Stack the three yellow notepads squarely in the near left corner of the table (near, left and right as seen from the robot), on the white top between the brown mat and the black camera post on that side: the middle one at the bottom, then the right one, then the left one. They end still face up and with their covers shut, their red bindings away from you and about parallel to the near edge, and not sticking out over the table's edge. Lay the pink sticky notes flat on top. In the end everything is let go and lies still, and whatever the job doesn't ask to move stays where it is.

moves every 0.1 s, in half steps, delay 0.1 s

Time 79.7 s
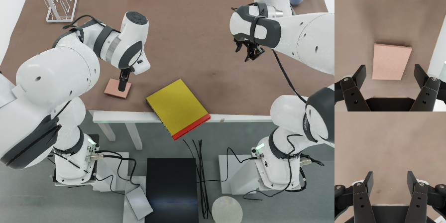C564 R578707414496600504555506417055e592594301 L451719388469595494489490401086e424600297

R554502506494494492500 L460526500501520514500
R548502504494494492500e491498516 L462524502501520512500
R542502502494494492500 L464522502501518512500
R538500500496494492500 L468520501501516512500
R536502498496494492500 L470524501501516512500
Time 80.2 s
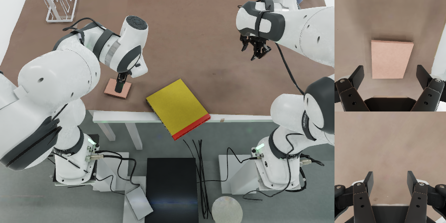C564 R584707416496600503555504417055e592593304 L448721388466594496484490402089e424600296

R534502499496494490500 L470526501499516512500
R534502497496494490500 L470530501498516510500
R530502497496494492500 L472528501498514510500
R526502497496494492500 L474524501498512508500
R524502497496494492500 L476520501496512508500
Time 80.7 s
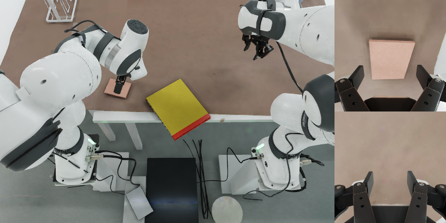C564 R586707416497600502556504417055e591593305 L447723388464593498482491402089e424600296

R524500495496494492500 L478518501496510508500
R522500495496494492500 L478518501496510508500
R522500497496494492500 L478518501496510508500
R518500497496496494500 L484516501496510506500
R510500498 L490512500496506502500
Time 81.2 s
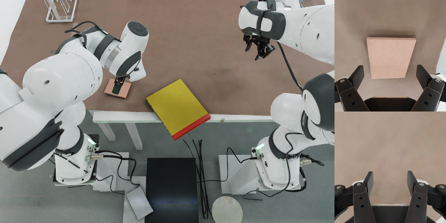C564 R588708416499600501557502418055e591593305 L445724388461592499480490403089e425600296

R504500500 L498508498
L502504498
hold
hold
hold
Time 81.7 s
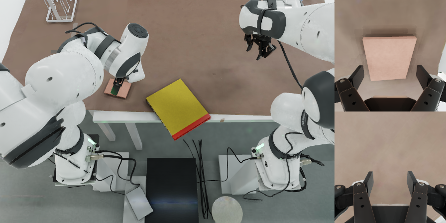C564 R589707416500600500558500418055e591593306 L444725388461592498478489403089e426600298

hold
L502496502
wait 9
L500504498
L498512500
L496518498
L496526498500498502500
L494532500
L492536500
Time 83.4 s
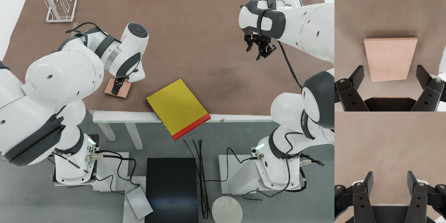C564 R589708416500600500558500418055e591593306 L444726389461592498477488403089e426600299

L492536498
L492534496
L492530490
L491524486e502500502
L489524482
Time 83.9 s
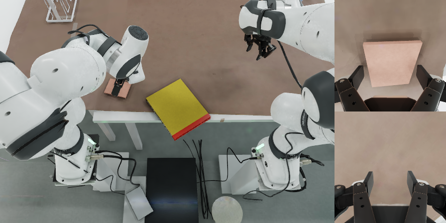C564 R589708416500600500558500418055e591593306 L444729389461592498477488403089e427599301

L489522478
L491518474
L491516470
L489516468504498500500
L489516466506498500500
L487516471512500497500
L485520475518502495500
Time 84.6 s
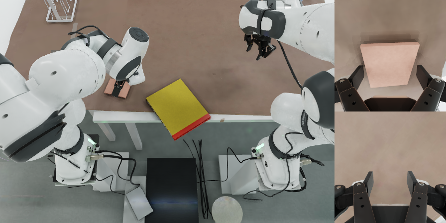C564 R589708416500600500558500418055e591593306 L444729388460592500476489404089e426599300

L485520479520502493500
L485518481520502493500
L487512483514498495500
L487510485508496496500
L489508488506494498494
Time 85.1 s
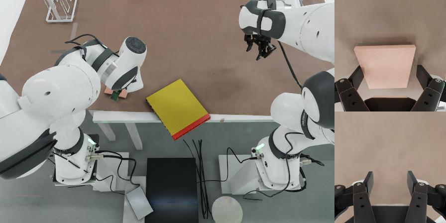C564 R589708416500600500558500418055e591593306 L444730387462592509471498404089e423601293

L490510492504494496494e505516474
L492508494504494496491
L488510491502494498500
L488508493502494500494
L490506492
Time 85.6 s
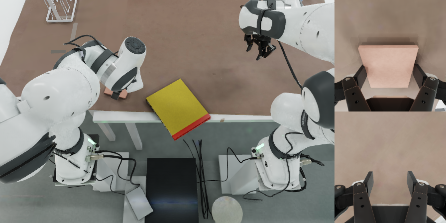C564 R589708416500600500558500418055e591593306 L444730387463592511472500404080e422602292

L490506494502496500494
L490506496
L492506496500496498494
L492502498
L492502498500496498460e513518477
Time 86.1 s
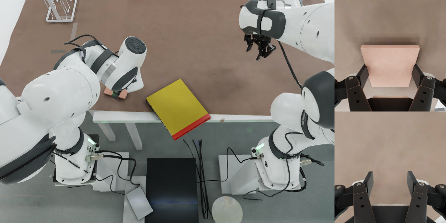C564 R589708416500600500558500418055e591593306 L444729387463592511472500404075e422602291

L492502498500496498460e513518477
L492502498500496498460
L492502498
L492502496
L492502496
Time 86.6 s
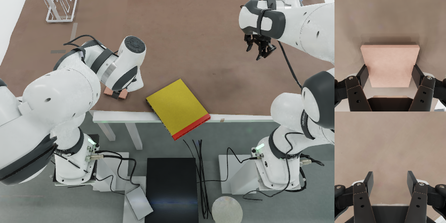C564 R589708416500600500558500418055e591593306 L444729388464593510473500404075e423603291

L492502496
L492502496
L494502496
L494502496
L494502498
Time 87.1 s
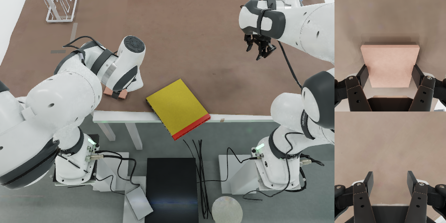C564 R589708416500600500558500418055e591593306 L444729387464593510473500404075e424604289

L494504498
L496502498
L500500500
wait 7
L500488500
L500478500
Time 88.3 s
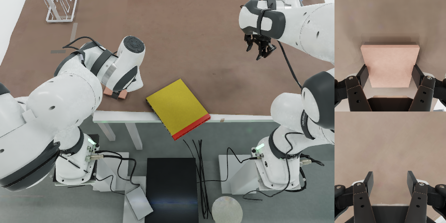C564 R589707416500600500558500418055e591593306 L444729387464593510474500403075e424605288

L502456502
L506436504
L526424501504506496490
L542422498504512496490
L566438487504520496490
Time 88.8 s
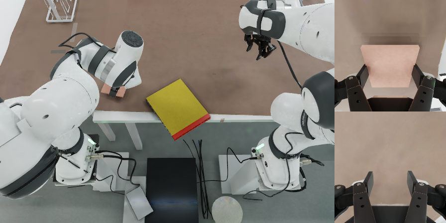C564 R589707416500600500558500418055e591593306 L443723386464593508475498403075e422607284

L581454480504526498490
L581468478502526498490
L587478476502526498490
L593484474500528498490
L601488472500530498490
